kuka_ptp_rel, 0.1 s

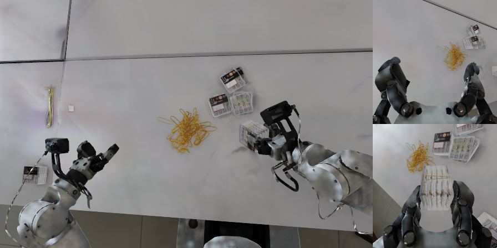R joints -17 -32 -2 -124 13 30 21, 373 -45 183, 40 60 -69, 44 -79 -43, 53. L joints 109 -79 -135 -123 25 -19 -71, 328 410 208, 77 -28 -57, -2 -91 42, 107. Camera 302 27 916, 13 18 -98, 3 -98 -18

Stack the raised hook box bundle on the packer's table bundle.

R: PTP_REL {A1 -2.94, A2 -4.30, A3 1.96, A4 1.56, A5 3.00, A6 2.19, A7 -4.91}
R: GRIP(12.3)
L: PTP_REL {A1 -1.25, A2 2.73, A3 2.95, A4 1.03, A5 -2.93, A6 -2.88, A7 -0.97}
L: GRIP(108.1)
